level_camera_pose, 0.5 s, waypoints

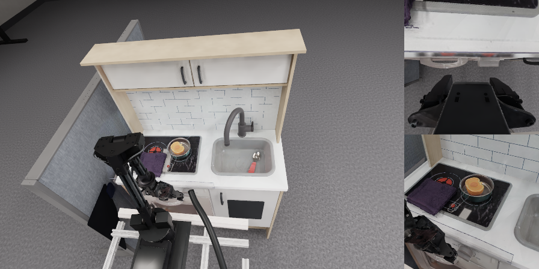R -211 783 367, 14 95 29, 99 -11 -11, 55. Camera 764, -10 76 64, 99 13 0
R447696342514595529599489489055

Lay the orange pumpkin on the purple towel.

R450677340503600509600498496056
